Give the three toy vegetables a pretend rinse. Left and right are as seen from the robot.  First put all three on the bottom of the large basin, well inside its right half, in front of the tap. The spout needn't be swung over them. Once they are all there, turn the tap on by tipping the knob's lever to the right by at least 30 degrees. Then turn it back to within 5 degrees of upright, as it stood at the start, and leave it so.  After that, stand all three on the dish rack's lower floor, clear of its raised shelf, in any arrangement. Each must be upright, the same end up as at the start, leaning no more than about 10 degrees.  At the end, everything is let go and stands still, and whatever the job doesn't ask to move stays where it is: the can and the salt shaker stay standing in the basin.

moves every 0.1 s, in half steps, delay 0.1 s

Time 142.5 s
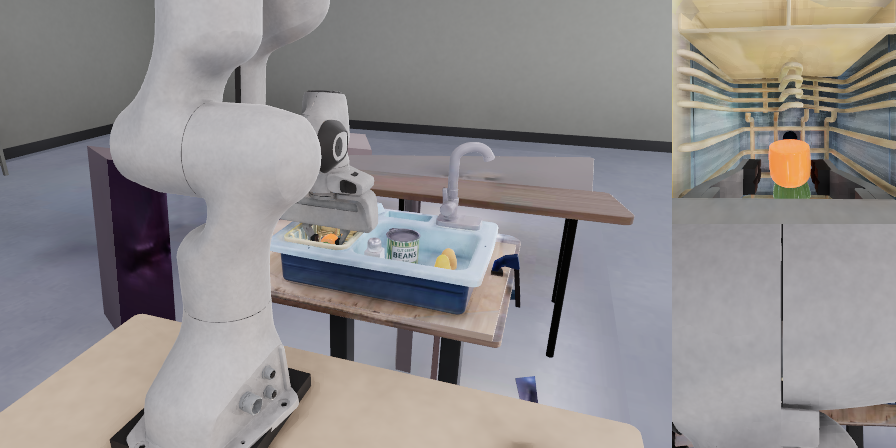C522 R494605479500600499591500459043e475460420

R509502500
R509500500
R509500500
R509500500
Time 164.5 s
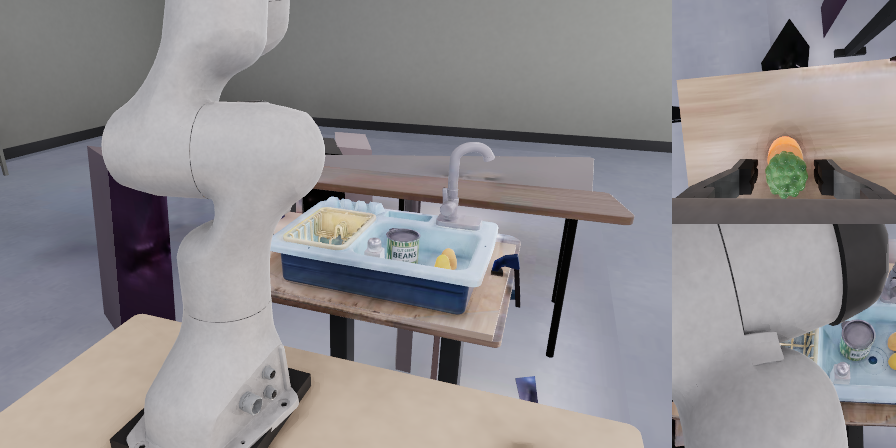C522 R459611493500600500547500588048e469465433

R499500502499500502494
R497502501500498500494
R497502501498498499494
R497502501498498499494
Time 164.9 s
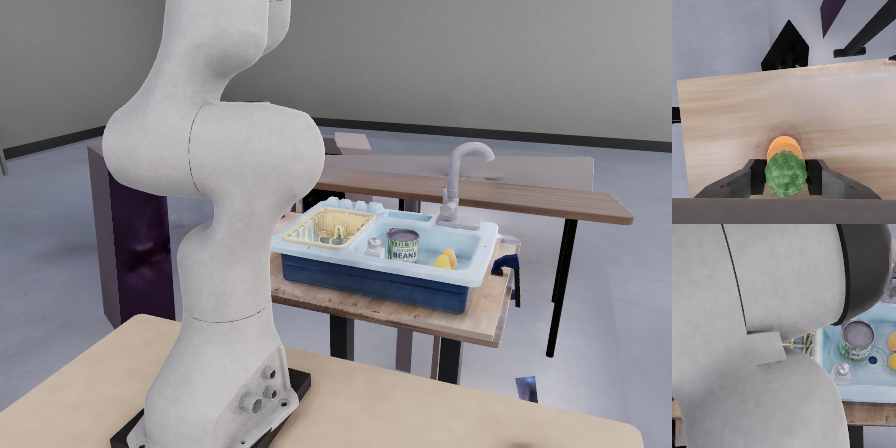C522 R459610493500600500548500588033e469465433

R497502501498498499495
R497502501500498500494
R497502501500498500494
R497502501500498500495
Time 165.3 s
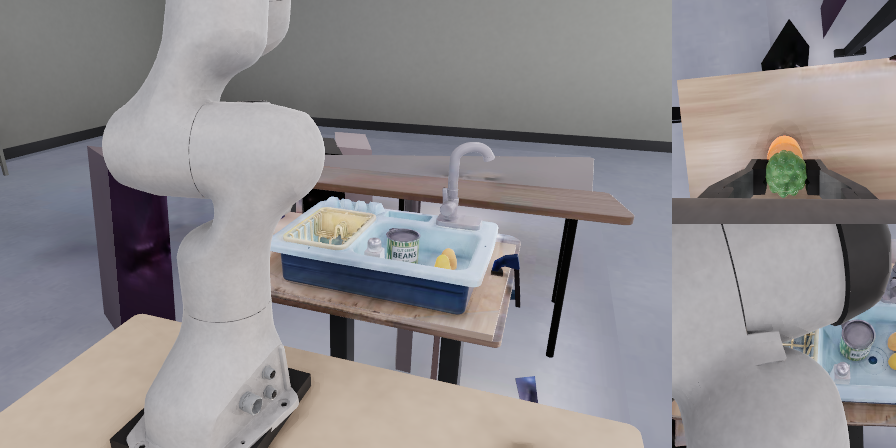C522 R459610493500600500548500588029e469465433

R499502502500498500494
R499502502500500500507
hold
R502482501
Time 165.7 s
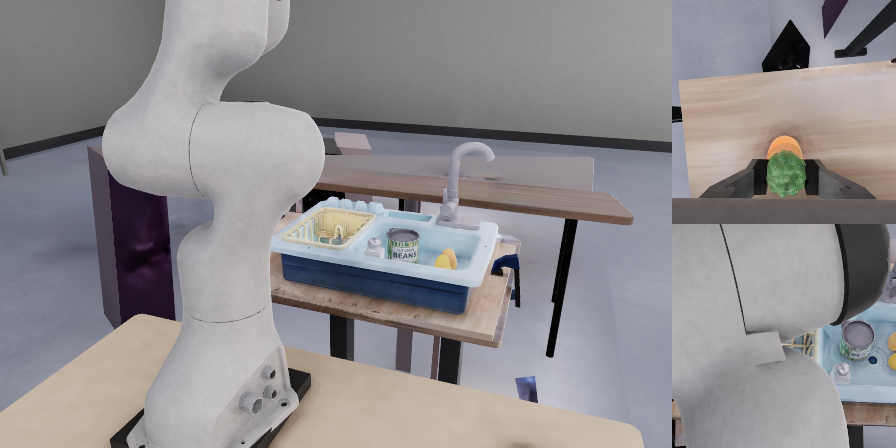C522 R458610493500600500547500588028e469465433

R504462502
R504420502
R505384503
R507354499
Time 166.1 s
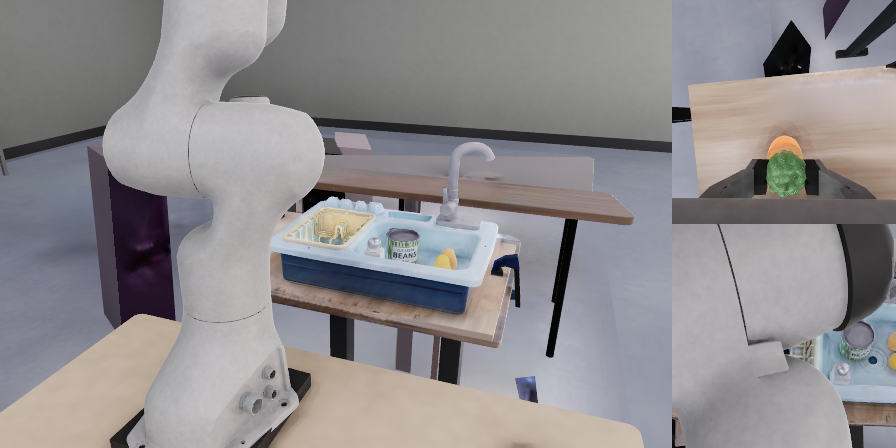C522 R457607494499600499547502588028e468463429

R511338494
R533356478504514497500
R553382463504526497500
R575430449504540497500
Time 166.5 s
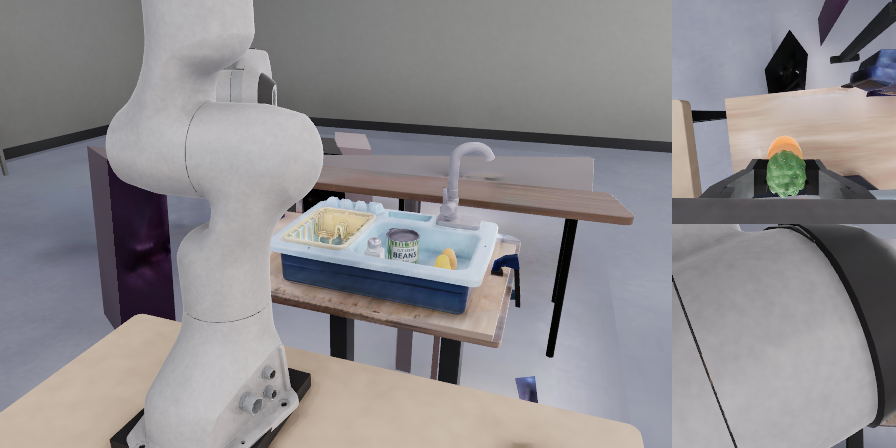C522 R458585495499600499549502587028e462456410

R590468440501548498500
R596494437500556500500
R595504438500560500500
R568504454502546501500
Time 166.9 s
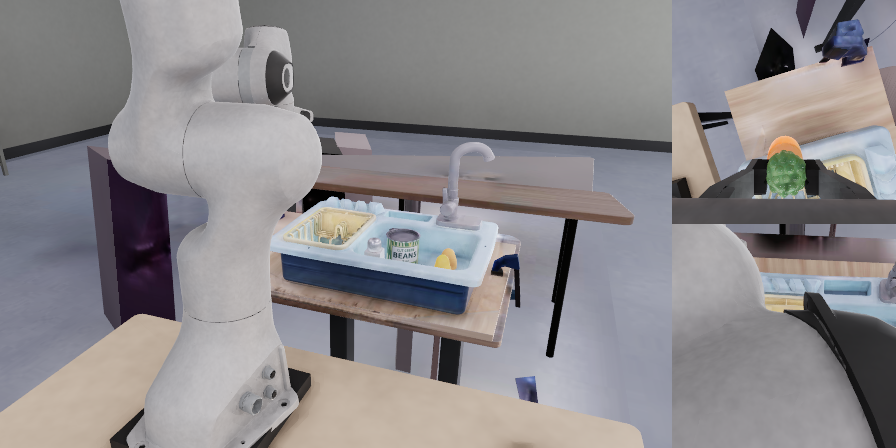C522 R470579488500600499566501575028e459454398

R564500457503546499500
R567496456503550499500
R552496465504540500500
R563496459504542500500
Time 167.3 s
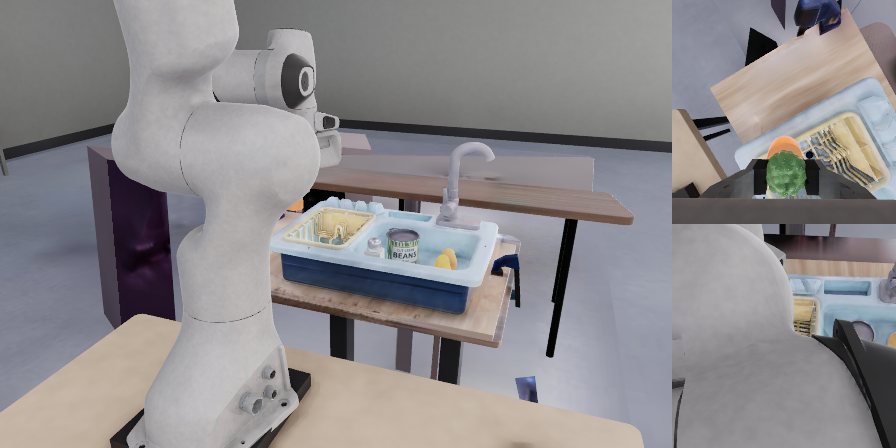C522 R480579483500600498581502559028e459454396

R570496455504548500500
R555496462504540497500
R563496459504544497500
R570496455504548497500
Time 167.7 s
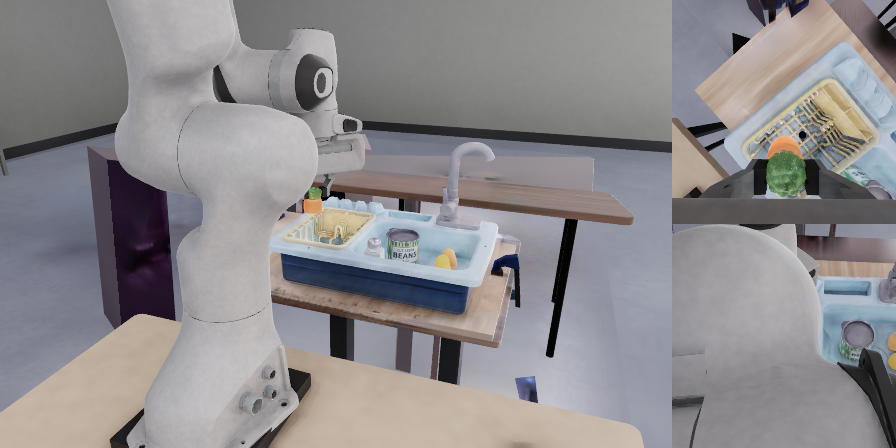C522 R489579478499600498590502543028e459454394

R555496464504540497500
R564496457504542497500
R570496453504548497500
R555496462502538496500
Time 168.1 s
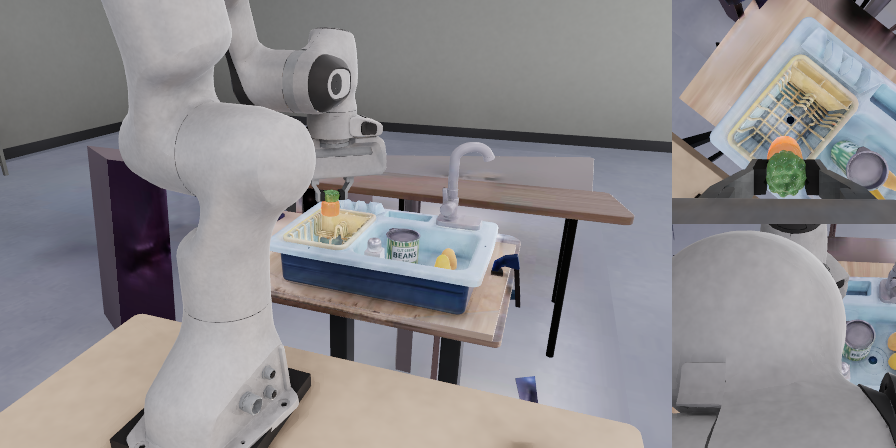C522 R498579474498600498597502525028e459454393

R564496457502542496500
R570496453502548496500
R555496462502538496500
R562498456501542494500
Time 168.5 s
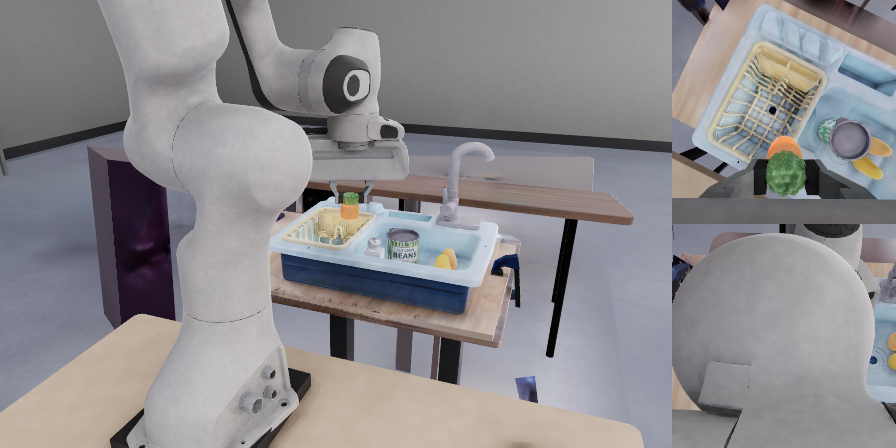C522 R507579469497600499600503505028e460454392

R570498453501546494500
R556498460501538494500
R564498457500540496500
R572498454500546496500
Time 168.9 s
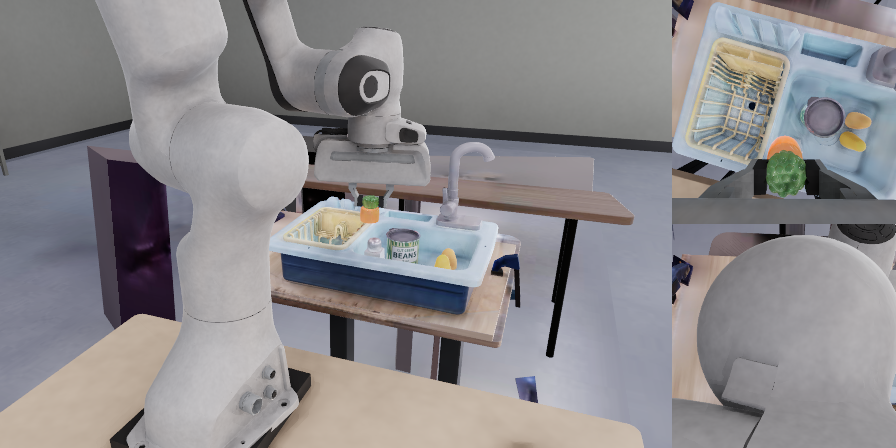C522 R515579464497600500599502486028e460454392

R558498465500536496500
R568498463500540496500
R577500463498546495500
R565500471498538495500
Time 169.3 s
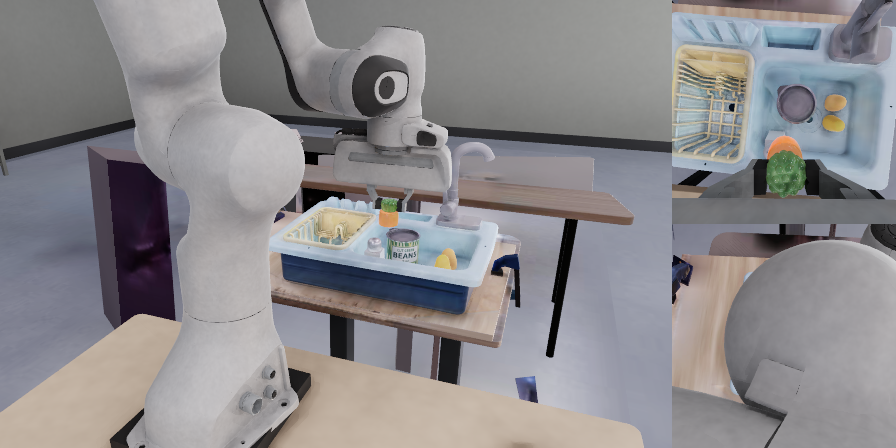C522 R523578458498600500594502467028e461454392

R571504467497540496500
R576508465499544497500
R583518464498548499500
R586526463498548499500
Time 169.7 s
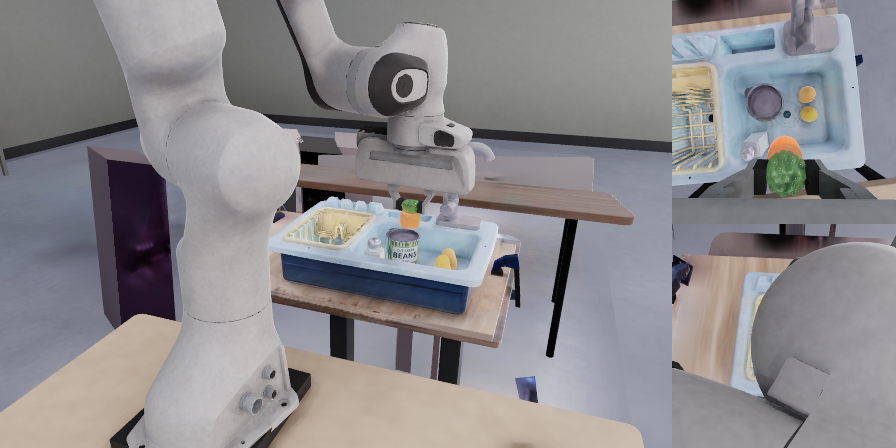C522 R532577453499600501586501449029e463454393

R573556472496538498500
R558582481496530498500
R537576491498520499500
R523580498497512501500
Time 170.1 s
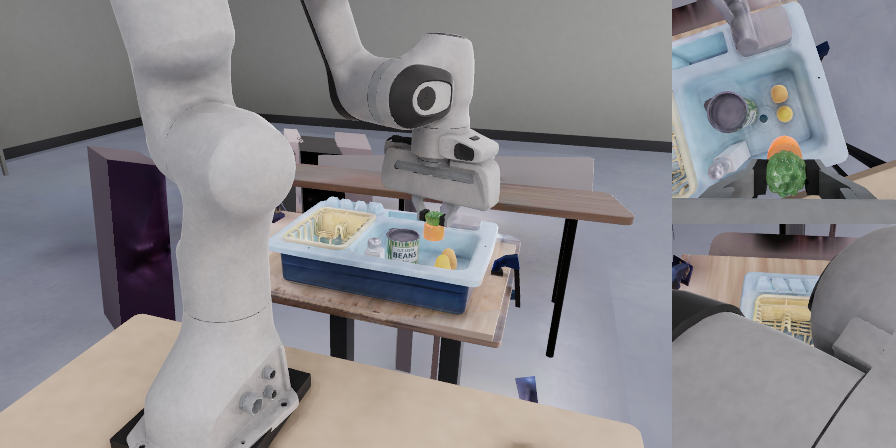C522 R540582448500600501576501435029e469454397

R520574500498508499500
R517560501499506497500
R518556500
R516548499
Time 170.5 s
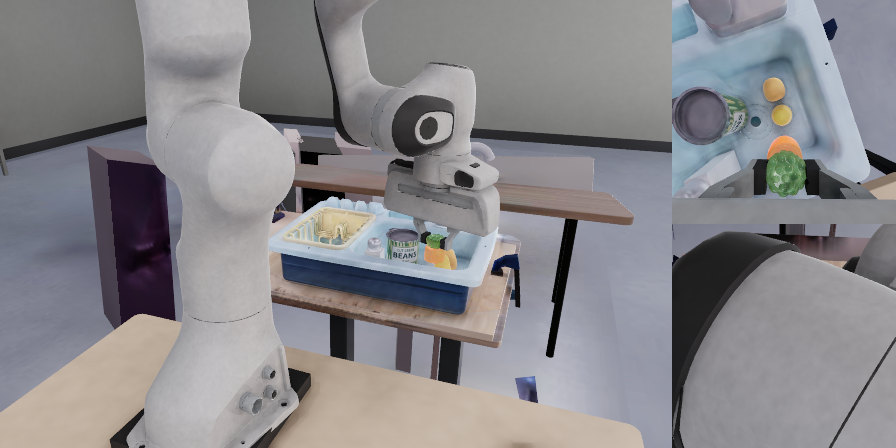C522 R541592448499600500574501433029e479456402

R516544499
R516538499
R516532499
R516530499
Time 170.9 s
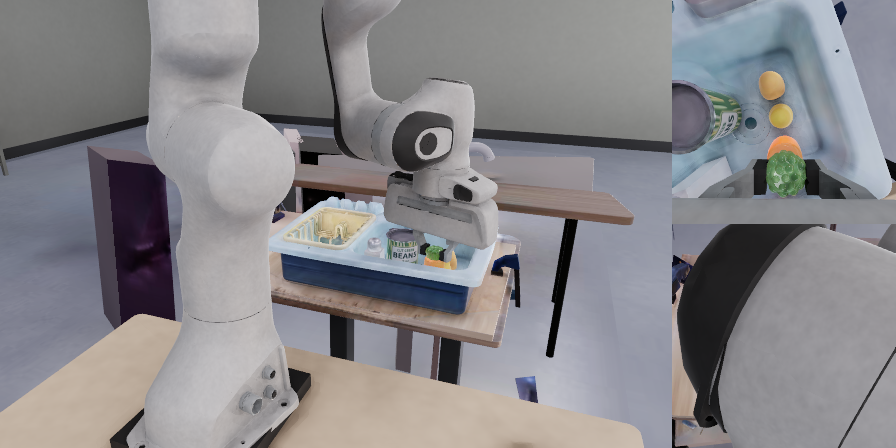C522 R541597448499600500574501433029e483457406

R516528499
R515530500
R513530500
R513524500
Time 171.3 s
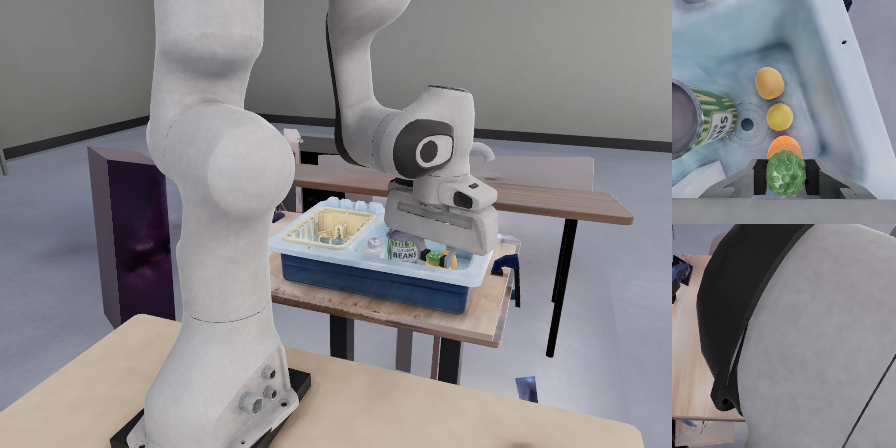C522 R541600448499600500574501433029e486458407

R513518500
R513514500
R513510500
R513510500
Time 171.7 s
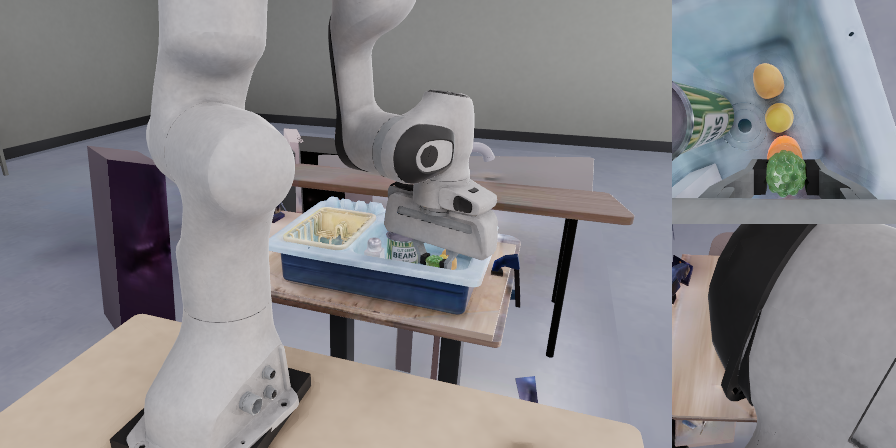C522 R541601448499600500574501433029e488459408

R512510499
R508508497
R505506498
hold
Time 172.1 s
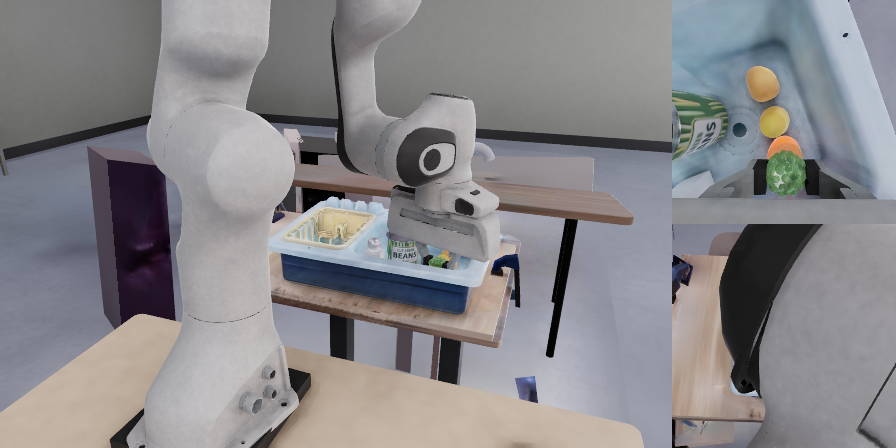C522 R543603448500600500573500432029e489460409

hold
R499496502
R497496501
R497496501
R497496501
R497496501
R497496501
R497496501
R497496501
R497496501
R497496501
R498496499
R498496499
R498496499
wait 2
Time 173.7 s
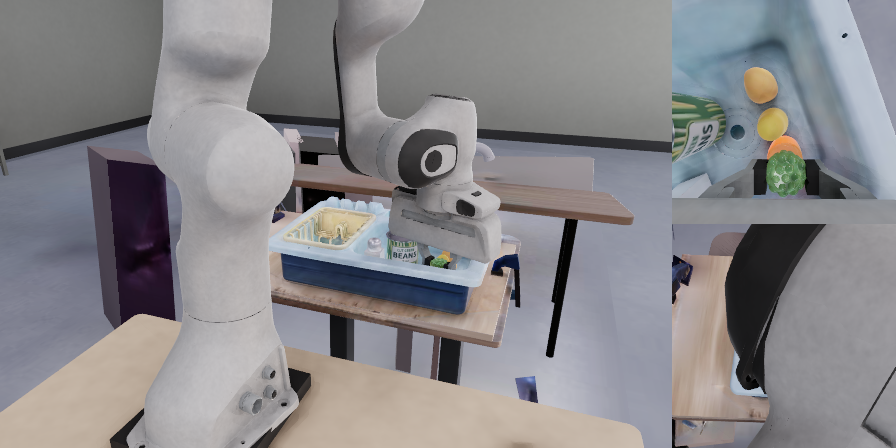C522 R543603449500600500573500432029e490460409

hold
R497500496
R497500496
R497500496
R497500496499500502519
R497500496499500502519
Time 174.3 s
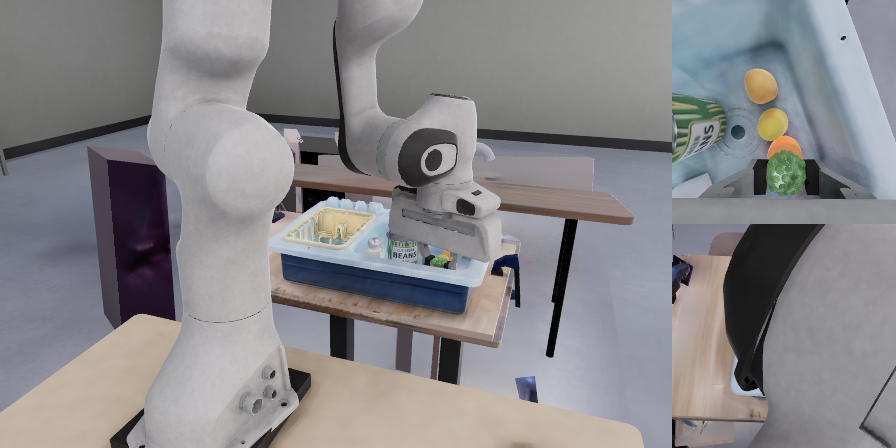C522 R543603449500600500573500432032e490460409

R498500499500500500511
hold
hold
hold
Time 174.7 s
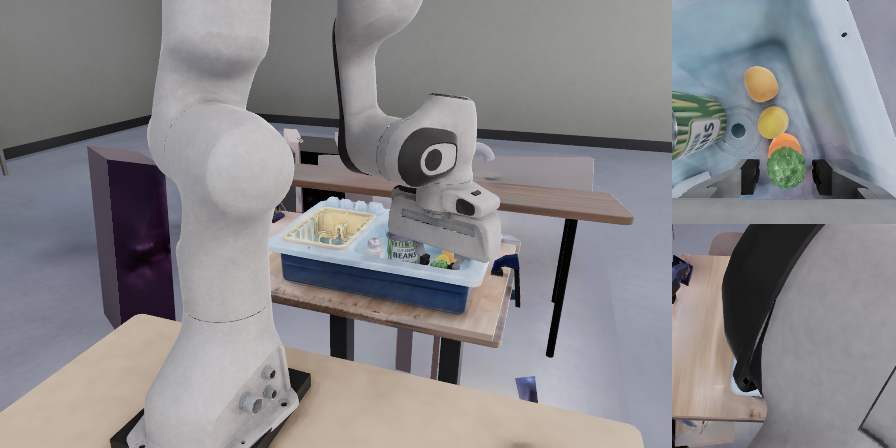C522 R543602448500600500573500432046e489460409

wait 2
R500482500
R500462500
R500424500
R498390499
R497372512500492500500
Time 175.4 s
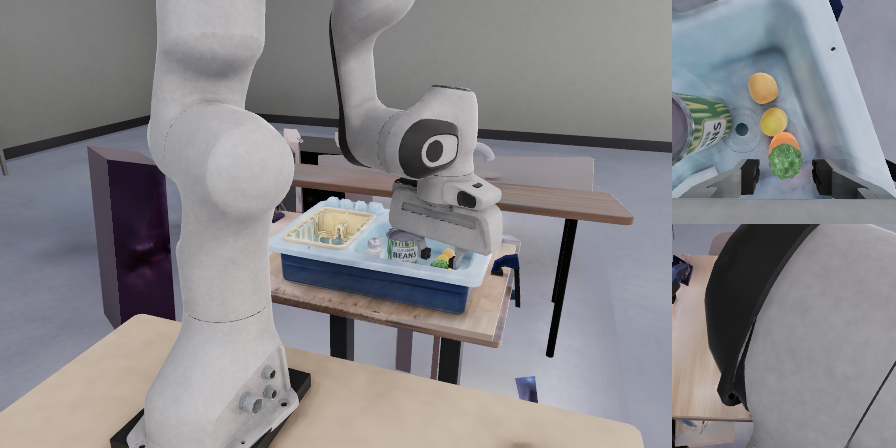C522 R543598448500600499573500432046e485458406

R495364524502484501500
R495390544504470502500
R494418561504460502500
R496448571506458501500
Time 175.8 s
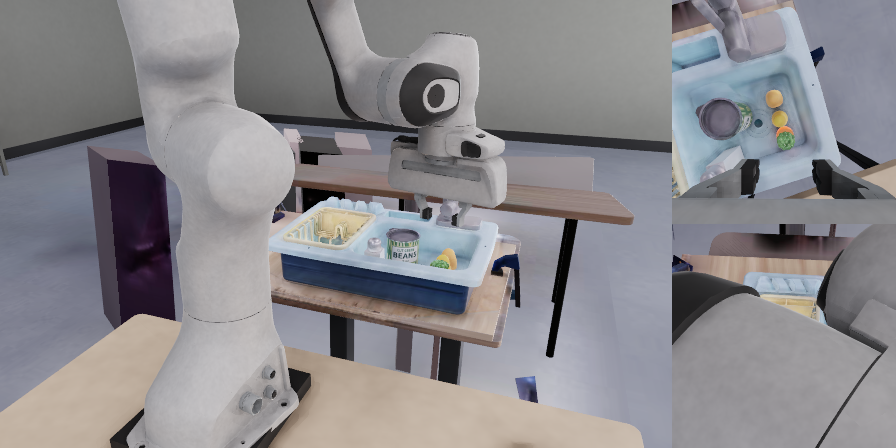C522 R543579451502600498578498438046e470454397

R499468577508460502500
R506480578514466498500
R512484578519470493500
R517492576526478488500
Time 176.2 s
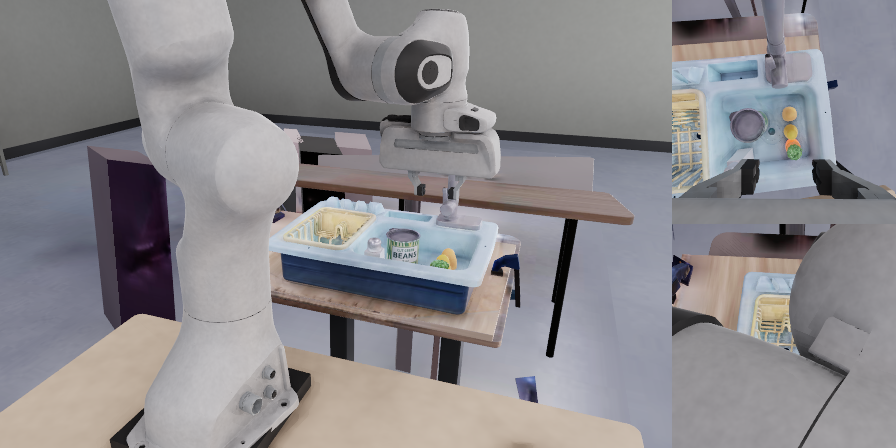C522 R542572460505600503588497453046e467454396

R519498573529484485500
R517506563531488486500
R517512554529492485500
R516516547528494487500
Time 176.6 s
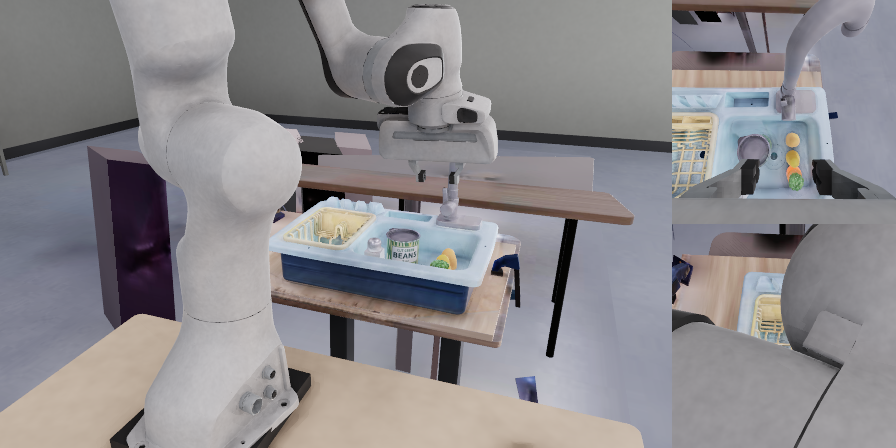C522 R544569469513597518591495459046e467454396

R518516542526496486500
R516518532518496491500
R516518527515496492500
R517516526513496491500
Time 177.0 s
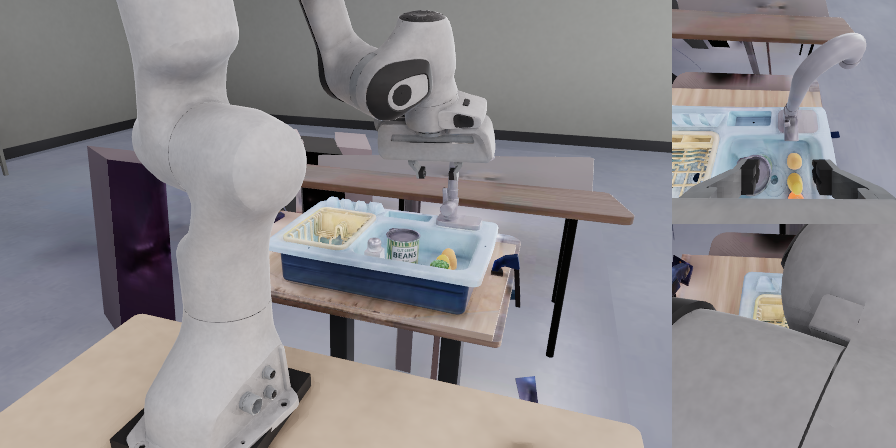C522 R545569474519593531591494460046e469454398

R519514526514496489500
R518516524511496492500
R517516526511496492500
R520514529511498492500
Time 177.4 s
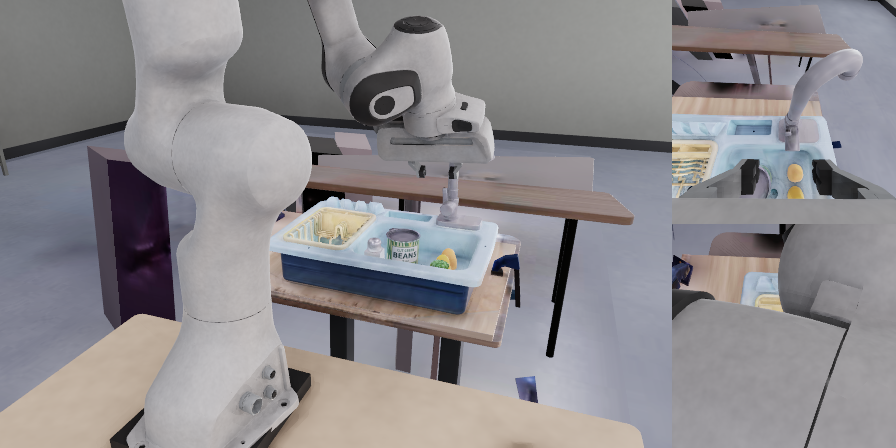C522 R546569476523589539592494460046e471454400

R521514530509498491500
R521514525503498493500
R521516521
R519516516
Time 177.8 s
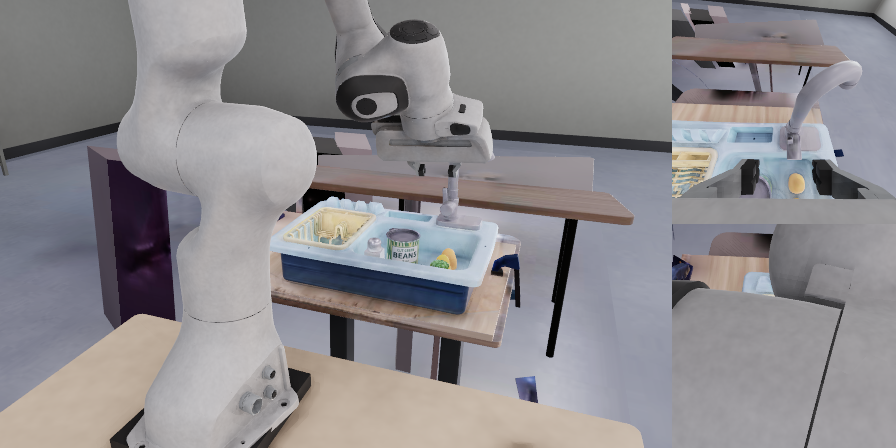C522 R546568479525586544592493461046e472455402

R518516513
R516516512
R515514511
R511512510
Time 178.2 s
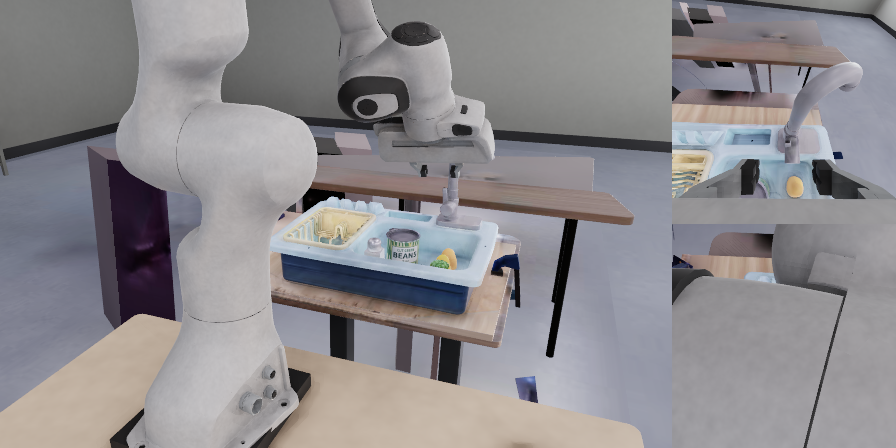C522 R547569479526586544592492461046e473455403

R506508505
hold
hold
R496494498
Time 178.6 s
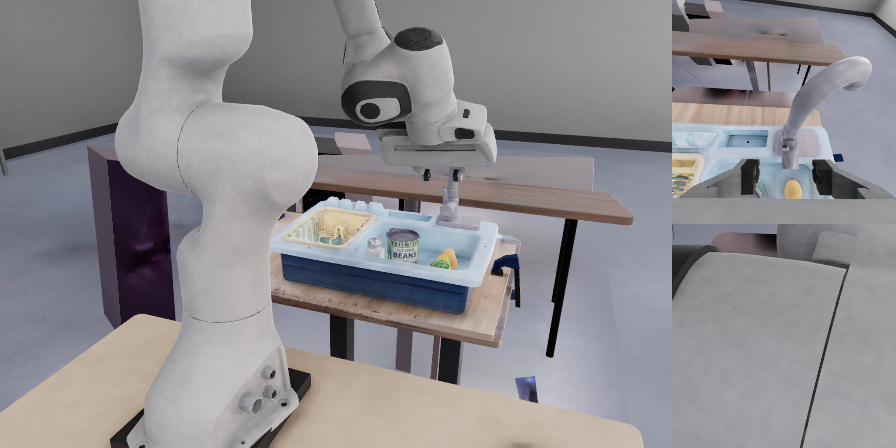C522 R549571481526587542592491461046e475456407

R496494498
R495494497
R495494497
R495494497
R495494497
R496494498
R495494496
R495496496
R495500496
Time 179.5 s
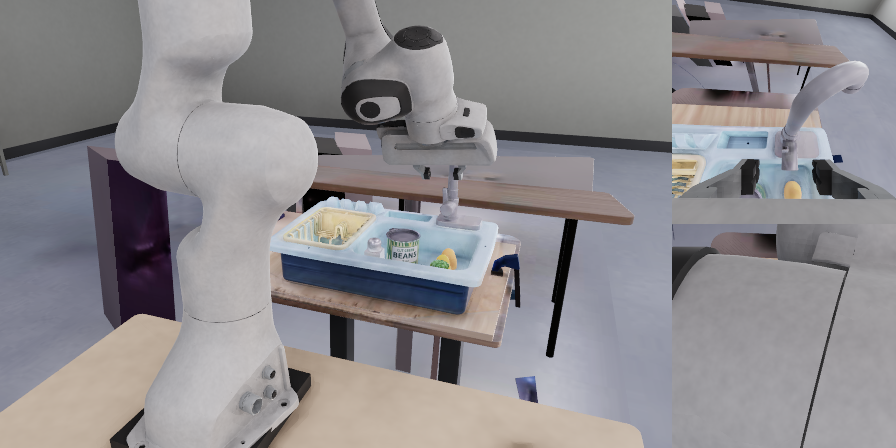C522 R549570481527586543592491461046e475456406

R495502496
R495502496
R496502498
hold
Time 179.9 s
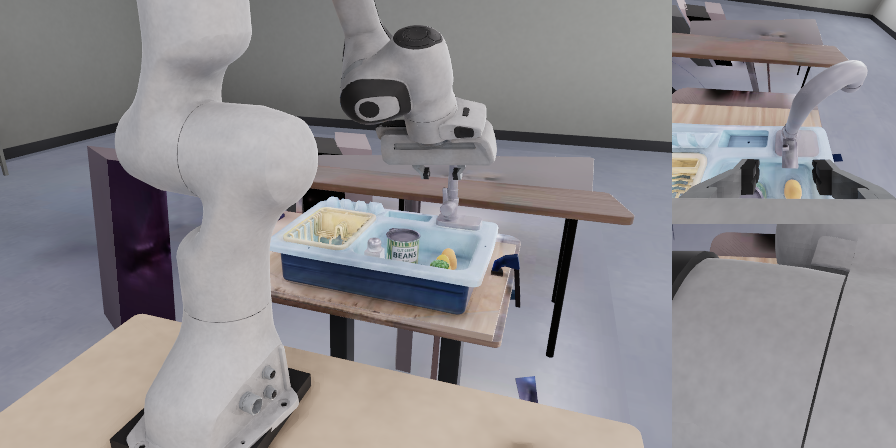C522 R548570480526586543592491461046e474456406

hold
hold
R504510506500500500495
R507518510500500500495
R510528516500500500494
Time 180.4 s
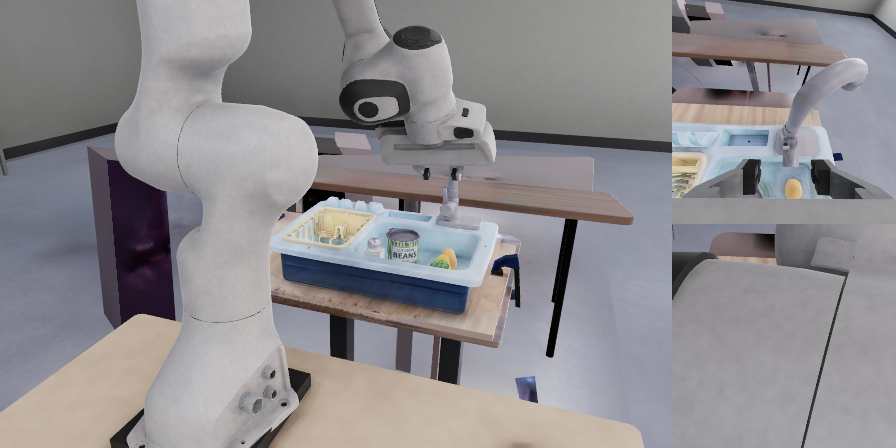C522 R548571480526586543592492461040e474456406

R516534523
R519532525498500499494
R522538528
R522538528
